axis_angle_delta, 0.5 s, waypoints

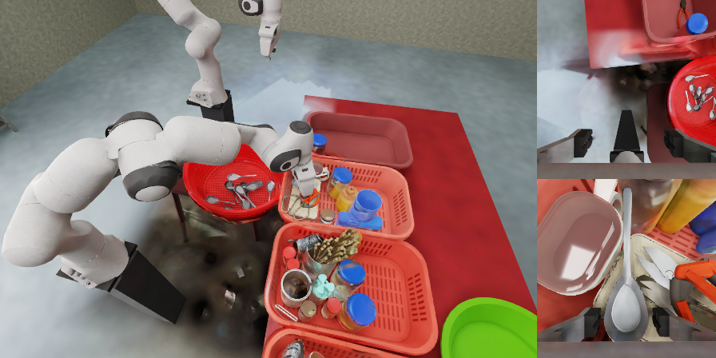R 585 -43 106, 6 3 -100, 52 -85 1, 55. L 331 496 313, 0 0 -100, -2 -100 0, 78. Camera 632 -669 926, -16 59 -79, 97 26 0

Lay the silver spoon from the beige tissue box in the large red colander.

right position: 0.0 0.0 -0.3; rotation: 1.00 -0.03 -0.04 0.3; gripper: 3.8
